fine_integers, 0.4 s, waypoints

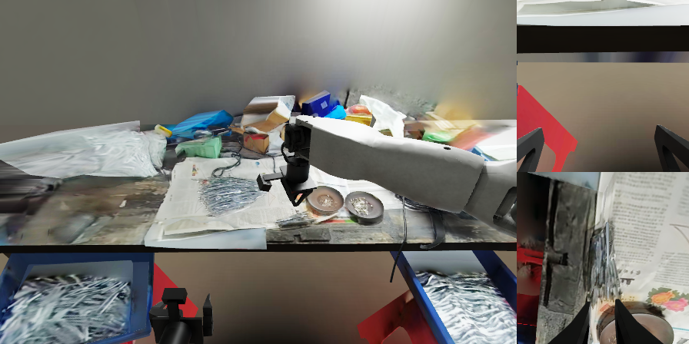R 665 -24 90, 0 0 -100, 97 25 0, 19. L 443 243 -28, 92 1 -39, 0 -100 0, 89. Base. Camera 159 61 605, 77 2 -63, 2 -100 -2
66473,-2422,8991,-19233,-24803,-51,1921,44263,24297,-2842,-26151,-22,-17316,8900,0,0,0

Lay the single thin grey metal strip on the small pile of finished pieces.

66274,-2462,8522,-19217,-24803,64,2026,44263,24298,-2842,-26151,-22,-17316,8900,-1,0,1
